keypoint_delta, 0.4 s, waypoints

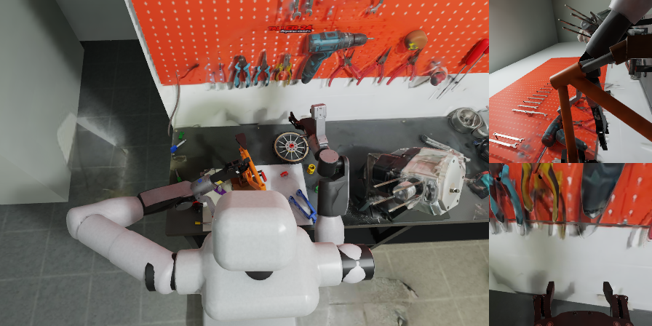R 223 911 700, -19 25 95, 98 2 19, 70. L 17 882 475, 87 -37 34, 35 93 12, 15. Camera 1152, 1 88 47, 100 -1 0

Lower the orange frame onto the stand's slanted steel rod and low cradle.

L500500507500490488512519491
